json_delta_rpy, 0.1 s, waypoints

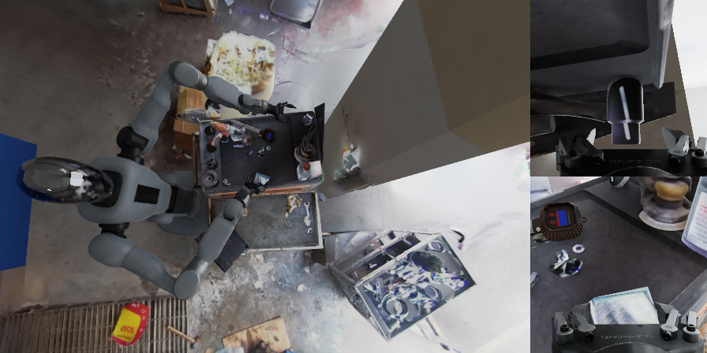R 548 188 61, 37 67 -65, 87 -48 0, 74. L 687 569 96, 93 8 -36, -6 99 9, 79. Camera 602 -21 1305, -3 17 -98, 99 14 0

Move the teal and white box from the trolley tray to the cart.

{"right": {"position": {"x": -56.9, "y": 26.3, "z": -1.4}, "rotation": {"roll": -1.5, "pitch": 0.0, "yaw": 7.9}, "grip": 0.33}, "left": {"position": {"x": 0.4, "y": -0.8, "z": 0.4}, "rotation": {"roll": 0.3, "pitch": -0.1, "yaw": 0.3}, "grip": 0.78}}
